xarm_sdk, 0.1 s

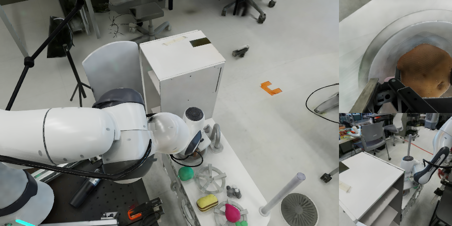R 608 170 -6, 6 12 -99, 43 89 13, 65. Camera 312 -354 1029, 21 58 -78, 94 -34 0
arm.set_servo_cartesian([608.5, 170.3, -6.2, 172.3, 0.2, 154.5])
arm.set_gripper_position(624)

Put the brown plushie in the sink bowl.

arm.set_servo_cartesian([609.2, 171.0, -7.2, 172.1, -0.2, 154.9])
arm.set_gripper_position(801)
